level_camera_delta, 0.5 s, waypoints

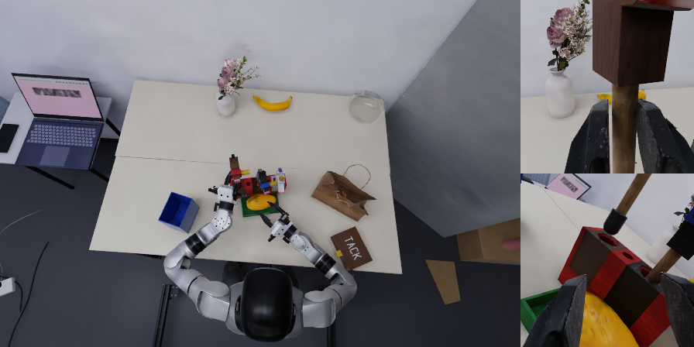R 28 999 241, -73 -2 68, 61 -48 64, 46. L -77 892 344, 21 -11 97, 98 -2 -21, 15. Camera 1124, 1 93 35, 100 -1 0

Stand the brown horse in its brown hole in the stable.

R500500500500500500501 L505494497503502501485
